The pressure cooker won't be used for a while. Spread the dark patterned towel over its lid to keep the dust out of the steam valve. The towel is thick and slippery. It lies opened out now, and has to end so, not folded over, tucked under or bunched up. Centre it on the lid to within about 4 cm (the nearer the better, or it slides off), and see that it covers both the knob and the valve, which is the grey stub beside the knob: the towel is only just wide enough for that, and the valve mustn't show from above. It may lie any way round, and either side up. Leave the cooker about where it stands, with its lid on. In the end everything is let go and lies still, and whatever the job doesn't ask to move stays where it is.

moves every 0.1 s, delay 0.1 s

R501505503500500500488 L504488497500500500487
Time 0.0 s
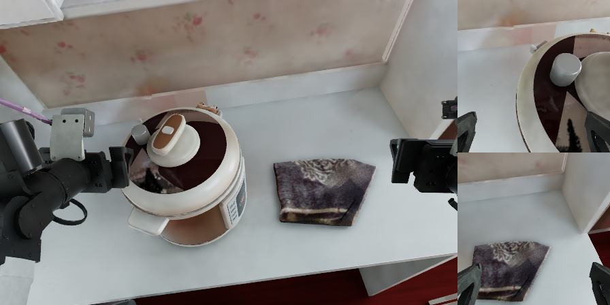C554 R569595317507552585600499493090 L432600325509557582600497491090

R502510507500501500488 L508476495500499500487
R503515510500501500481 L520467495500498500481
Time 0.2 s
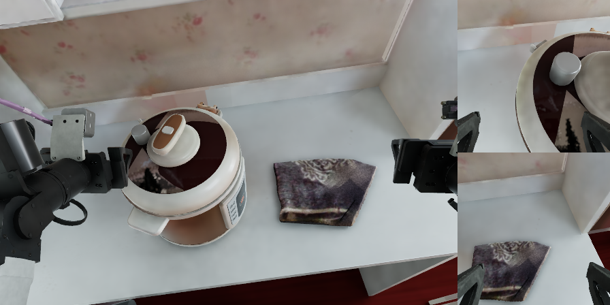C554 R570596317507552585600499493078 L434599325509558581599497490078

R504516513500502500487 L528465495500497500487
R503514514501501500493 L530473495498495500493
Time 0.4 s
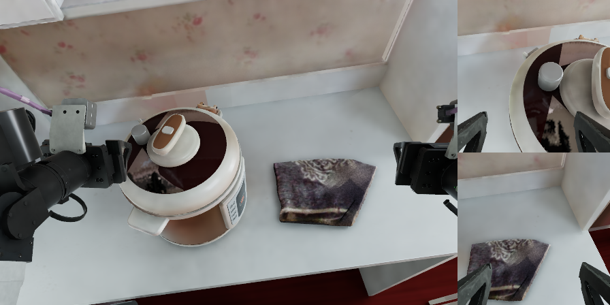C554 R570599318508553584600499492069 L438593325511557582599498488068

R503512515502501499487 L527482496497492500487
R504512514503502499487 L526487499498489500487
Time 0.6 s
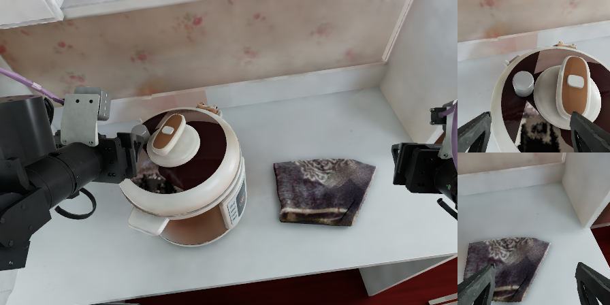C554 R571603320508555583600499491063 L446588323514556581599498484062

R503510514503502499493 L527490501498488500493
R503510514503502499487 L526492503499487501487
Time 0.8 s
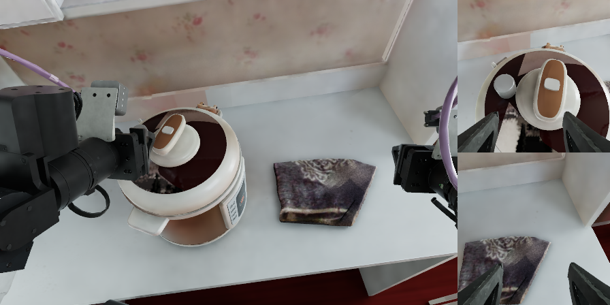C554 R571606321508556583600499491054 L454587323515558580599498483053

R504510515503502500487 L525490504500487501487
R504512515503502500493 L525491505501487500493
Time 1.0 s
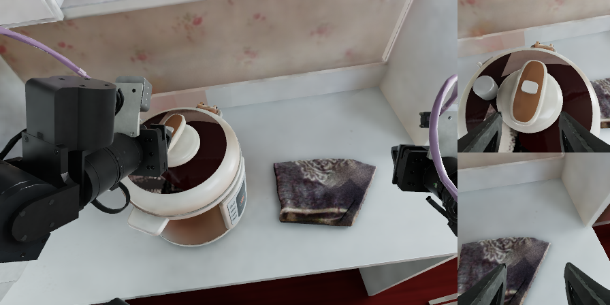C554 R572609323509556583600499490044 L461587323513560579599499484043

R504512515503502500500 L526491505502487500500
R503512514503501499500 L527492507502488500500
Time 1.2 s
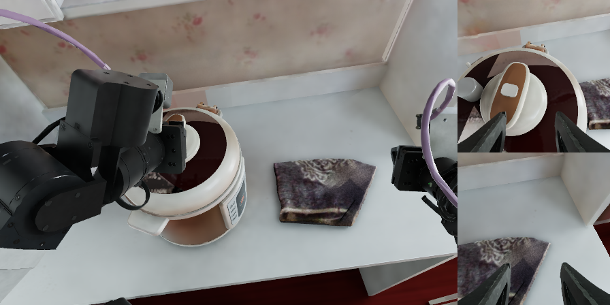C554 R573612325509556582599499489041 L468587324512561579599499486040

R503511514503501499500 L529494507502489500500
R503511514503501499500 L529496508502489500500
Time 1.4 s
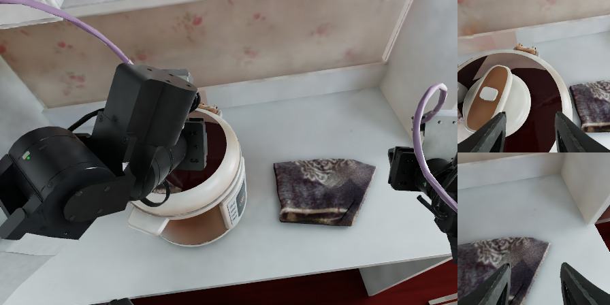C554 R573615326510556582599499489041 L475586324510561579599499488040

R502512514503501499500 L531498507502490500500
R502513514503502500500 L531499508502491500500
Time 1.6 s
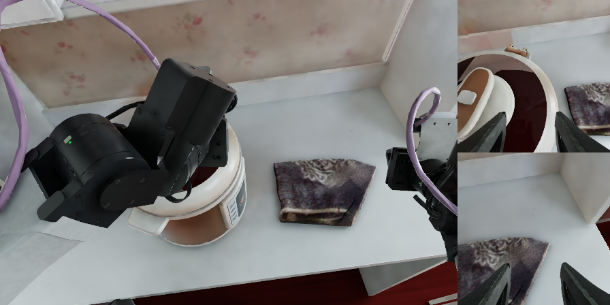C554 R574619328510557582599499488041 L484587325508561579600500491040

R502513513503502500500 L530505509502491500500
R503512514503502500500 L529509509502492501500
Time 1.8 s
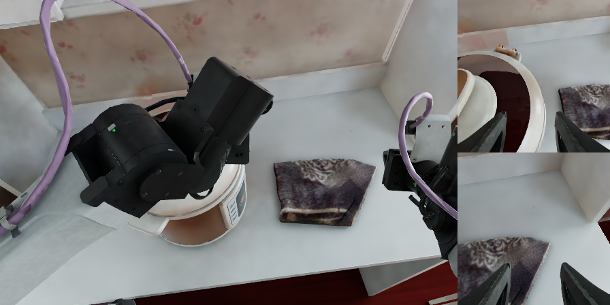C554 R574622330511557581599499487041 L491588326506562578600500492040

R503511514503502499500 L529512510502492501500
R502512513503501499500 L528516511503493500500
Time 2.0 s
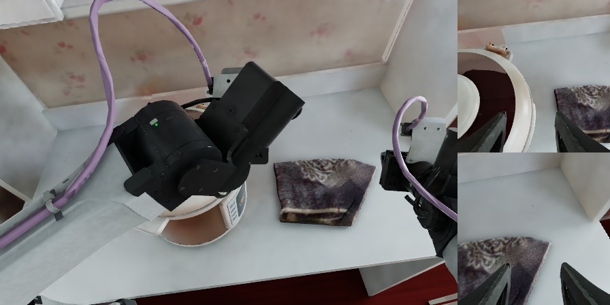C554 R574624331511557581599499487041 L495591327505562578600501494040

R502513513503501499500 L526519512503493500500
R502513512503502500500 L526521513503494499500
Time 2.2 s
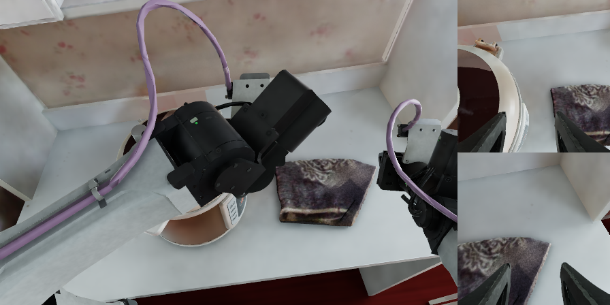C554 R575628332512557581599499486041 L501596328503563578600501495040

R502513513503502500500 L524527514503494499500
R502512513503502499500 L522531514503495499500
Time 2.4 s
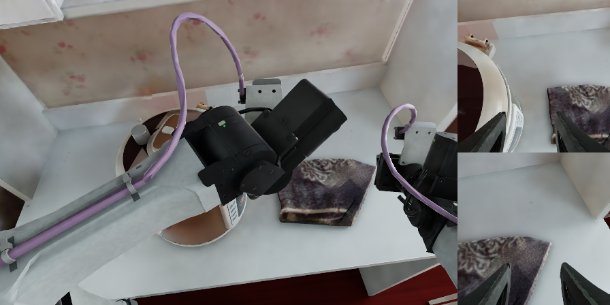C554 R575631334512558581599499485041 L506600330502563577600501497040

R502512512503501499500 L519535514503495500500
R502513512503501499500 L516538514503495500500
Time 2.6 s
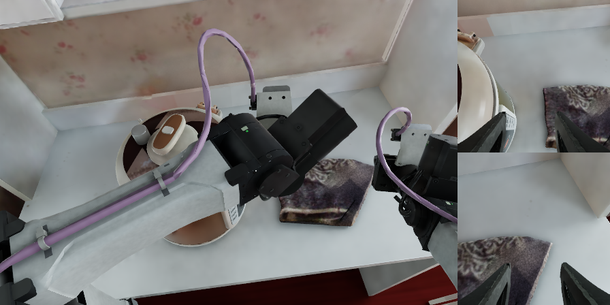C554 R575634335513558580599499485041 L509606331501564577600501498040

R502513511503501500500 L514540514503495500500
R502514512503502500500 L512540514503495500500
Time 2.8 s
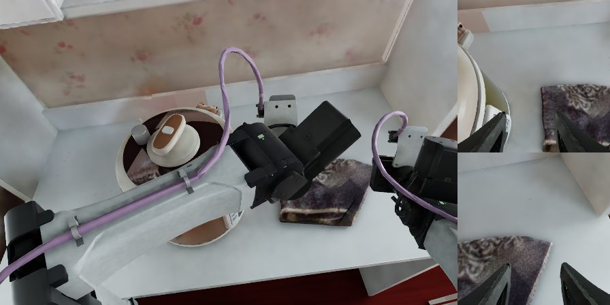C554 R576637336513558580599499485041 L511611332500564577600502499040

R501514511503502500500 L510540514504496500500
R501514511503502499500 L507541515504496500500
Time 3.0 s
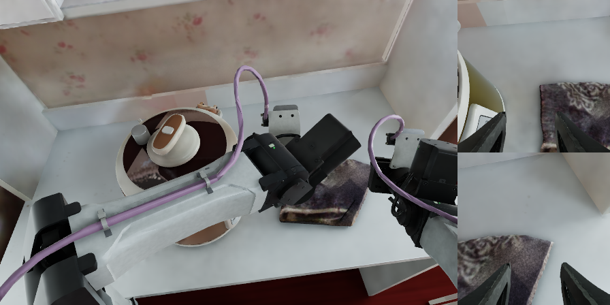C554 R576640337513559580599499484041 L513618334499564577600502500040

R502513511503502499500 L505542514504496500500
R502513511503501499500 L504541515503496500500
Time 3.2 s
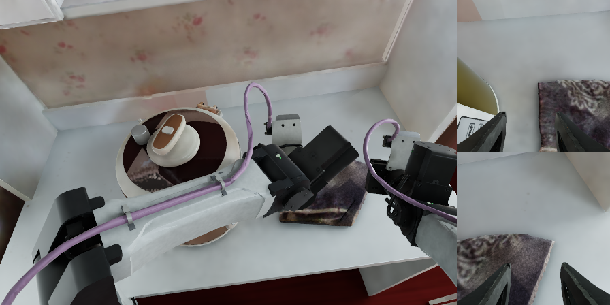C554 R576643338514559579599499483041 L514626334498564576600502500040

R502513511503501499500 L502541516503496499500
R501513510503501500500 L499539516503495499500
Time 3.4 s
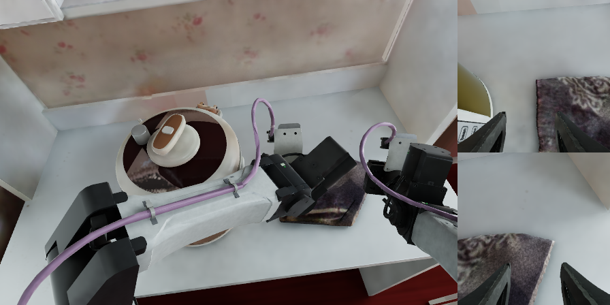C554 R577647339515559579598499483041 L516634336498564576600503500040

R500508508504501500500 L498529514503496499500
R500505507504501500500 L498524512503497500500
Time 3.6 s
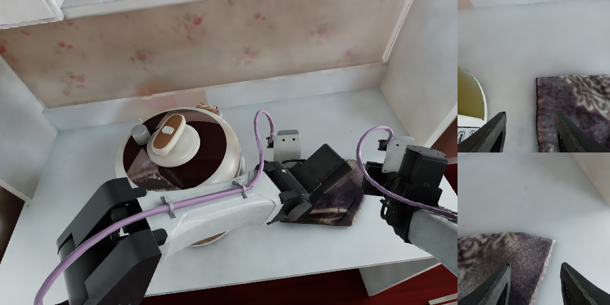C554 R577650340515559579598499482041 L515639337497564576600502501040

R500504507504500499500 L497521511503497500500
R500505507 L496521510503497501500
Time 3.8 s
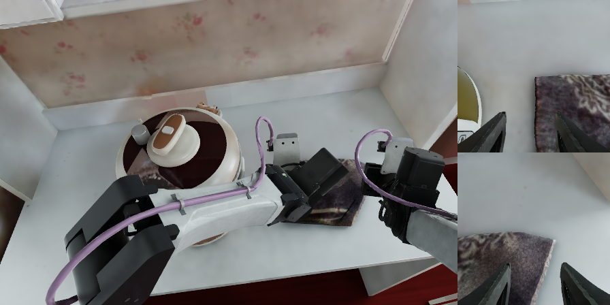C554 R577651341515558580598499482041 L516643338498564577600501502040

R499506505 L494522509502497501500
R499504504 L494519508502498502500
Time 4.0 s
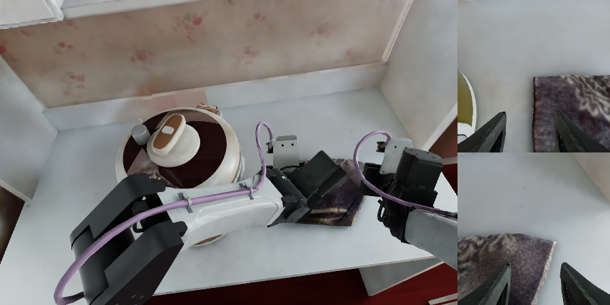C554 R577652341515558580598499482041 L516645339498563577600500502040

R499503504 L493515507502498502500
R499503504 L494513507501498502500
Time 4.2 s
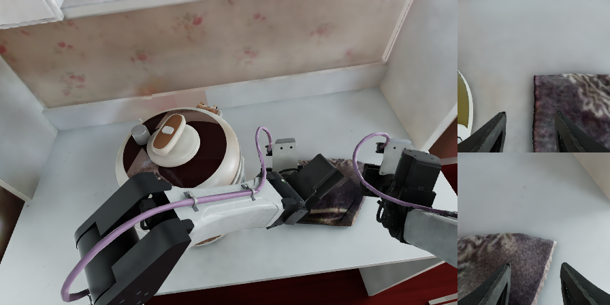C554 R577653342515557580598499482041 L516648339498563578600499503040

R498504503 L494514506501498503500
R498504503 L493515506501498503500
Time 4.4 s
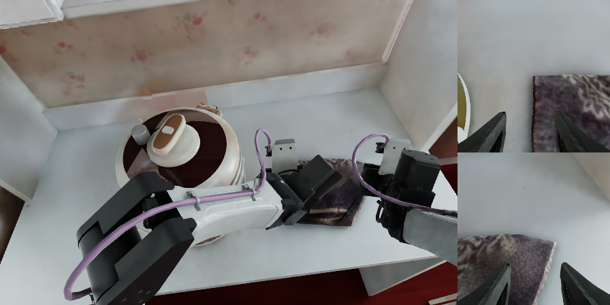C554 R578653342515557581598499482041 L516648340498563578600499503040

R498504503 L492516505500499504500
R498503502 L492513505500499504500
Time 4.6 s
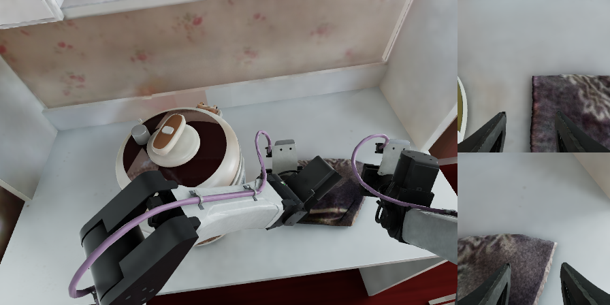C554 R578654342515557581598499482041 L516650340498563578600498503040

R499502502 L493510504500499504500
R498501501 L494508503500499504500
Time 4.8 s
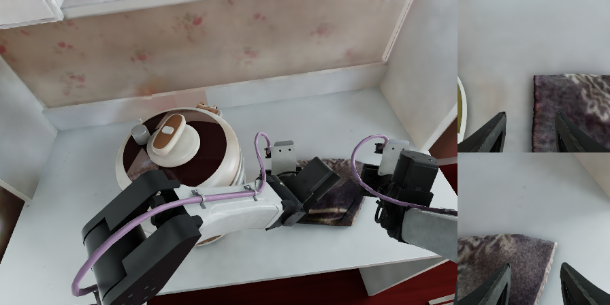C554 R578654342515557581598499482041 L516650341498562578600498503040

R498501501 L493508503500499504500
R498502501 L493509502500499504500
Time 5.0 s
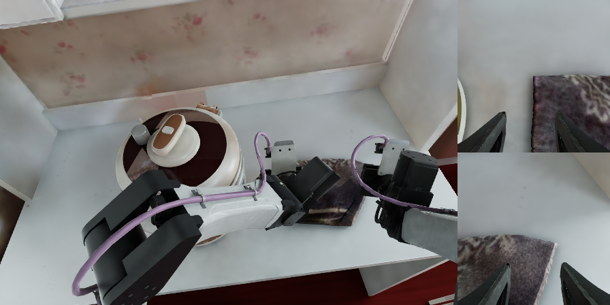C554 R578654342515557581598499482041 L516650341498562578600498503040

R498502501 L493508502500499504500
R499501501 L493508502500499504500
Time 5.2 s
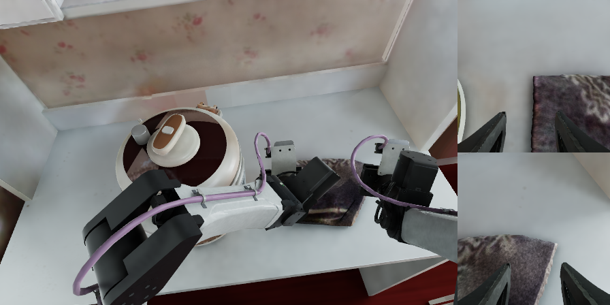C554 R577654342515557581598499482041 L516652341498563578600499503040

L495504502500499503500
L496500502
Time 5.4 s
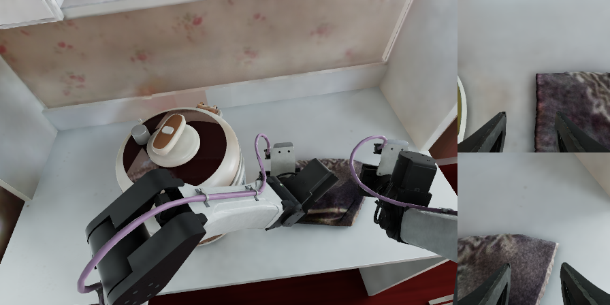C554 R577654342515557581598499482041 L515653341497563578600501503040

L498498501
L499498501
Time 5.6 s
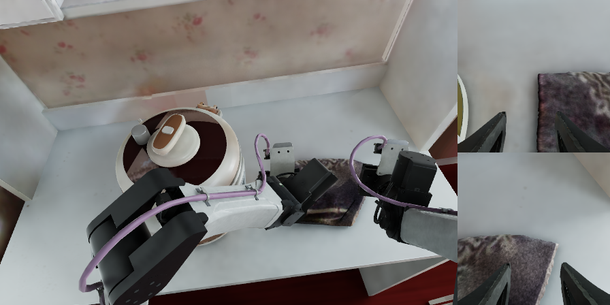C554 R577654343515556581598499482041 L515653341496563578600502504040

hold
hold
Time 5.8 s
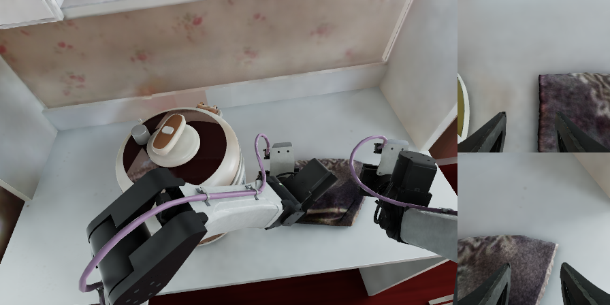C554 R577654343515556581598499482041 L514653341496562578600502504040

hold
R502514499499501501500 L505512501
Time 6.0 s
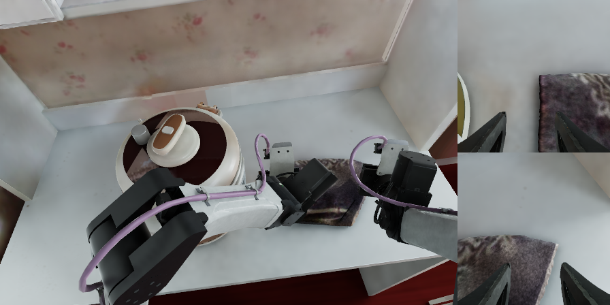C554 R577654343515556581598499482041 L514653341496562578600502504040

R503524498499502501500 L509522502
R505530497 L512529502501501500500
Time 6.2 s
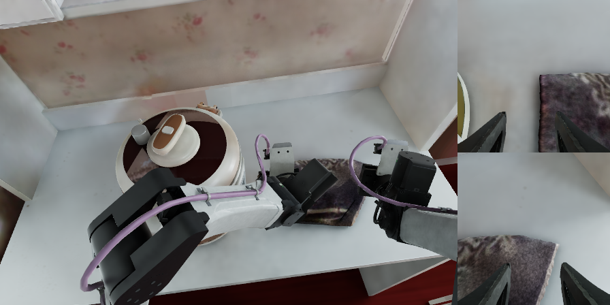C554 R577658342515558580598499482041 L514656341494563578600504504040

R505517499 L512519502
R506506504504502499500 L512510502503501496500
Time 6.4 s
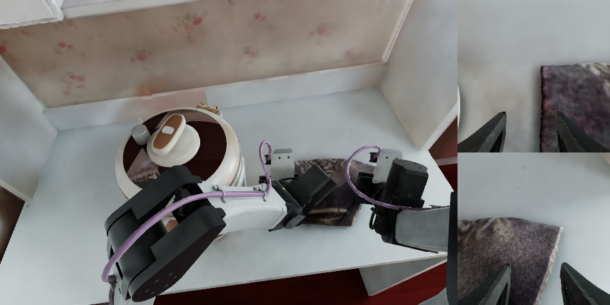C554 R577664341515561578598500482041 L515661342493564577600506504040

R505502506505502499500 L510507501503501496500
R505507504504502499500 L509511500502501497500
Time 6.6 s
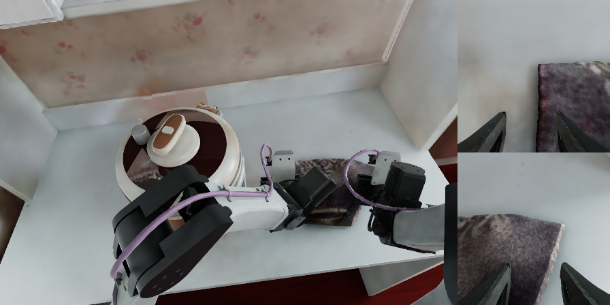C554 R577665341515559579598500481041 L516662342494563578600504505040

R504509501 L506515498
R504507501 L505513498
